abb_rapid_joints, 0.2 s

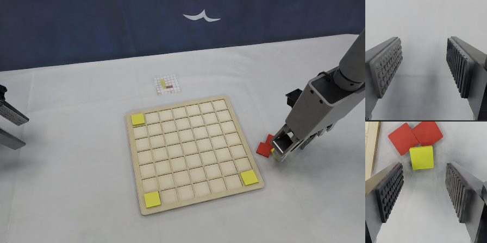R joints -58 98 86 -102 15 121 10, 437 -170 43, 10 4 -99, 36 -93 0, 41. L joints 30 97 -111 -73 -23 123 66, 516 304 88, 0 -37 -93, -100 -5 2, 41. Camera 186 62 519, 58 -8 -81, -15 -99 -1
T_ROB_R: MoveAbsJ [-57.6,97.8,86.3,-102.1,15.2,121.2,9.8], vmax, fine, tool0;
T_ROB_R: g_MoveTo 40.7;
T_ROB_L: MoveAbsJ [30.1,96.9,-110.8,-73.5,-22.9,123.2,66.0], vmax, fine, tool0;
T_ROB_L: g_MoveTo 41.5;

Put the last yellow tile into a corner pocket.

T_ROB_R: MoveAbsJ [-57.9,97.8,86.5,-102.5,15.1,121.1,9.5], vmax, fine, tool0;
T_ROB_R: g_MoveTo 43.2;
T_ROB_L: g_MoveTo 43.4;
